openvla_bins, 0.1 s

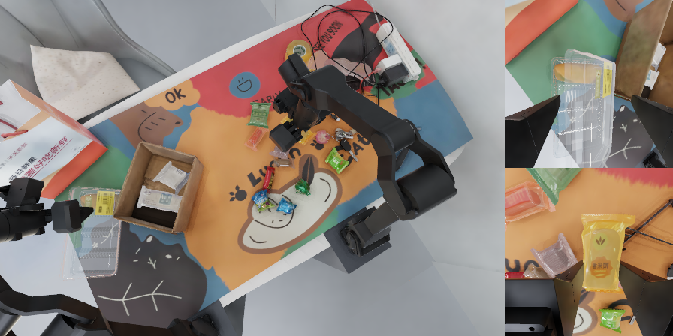R 129 -102 749, 0 22 98, 76 -64 14, 36. L -409 101 624, 29 -3 96, 95 -11 -29, 86. Camera 751, 0 -22 -98

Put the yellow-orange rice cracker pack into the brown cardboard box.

128 127 125 128 128 128 101 128 128 128 128 128 128 255
